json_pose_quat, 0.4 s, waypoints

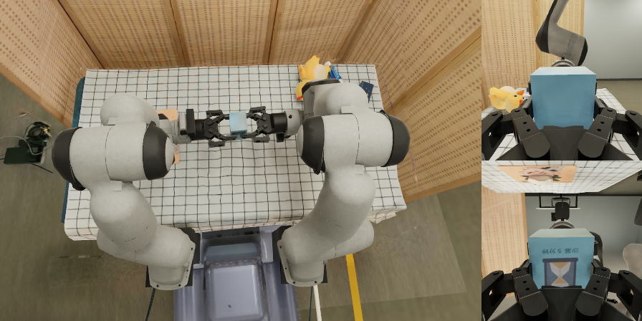R 407 -30 211, -7 100 0, -100 -7 0, 63. L 404 5 213, 8 -100 0, -100 -8 0, 69. Camera -47 2 1170, 32 -2 -95, -2 -100 1
{"right": {"position": [0.407, -0.030, 0.211], "rotation": [0.483, -0.517, 0.481, 0.518], "gripper": 0.063}, "left": {"position": [0.404, 0.005, 0.213], "rotation": [0.479, 0.518, -0.480, 0.521], "gripper": 0.069}}

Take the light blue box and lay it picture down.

{"right": {"position": [0.406, -0.030, 0.212], "rotation": [0.482, -0.518, 0.481, 0.518], "gripper": 0.023}, "left": {"position": [0.404, 0.004, 0.214], "rotation": [0.482, 0.517, -0.482, 0.519], "gripper": 0.029}}
